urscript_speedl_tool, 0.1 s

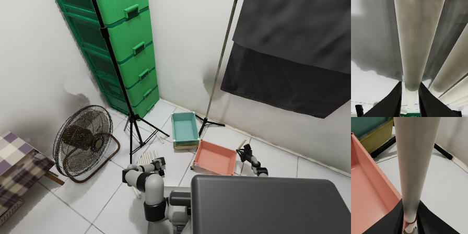R 501 1152 575, -46 43 78, 86 0 51, 15. L -149 1329 556, -15 87 47, -95 0 -31, 20. Camera 1346, 0 78 62, 100 0 0

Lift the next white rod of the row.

speedl(in_tool([-0.010, -0.002, 0.004, 0.00, -0.02, 0.07]), a=5) # right
rq_move(159) # right
speedl(in_tool([0.006, -0.001, 0.000, 0.00, 0.00, 0.00]), a=5) # left
rq_move(255) # left
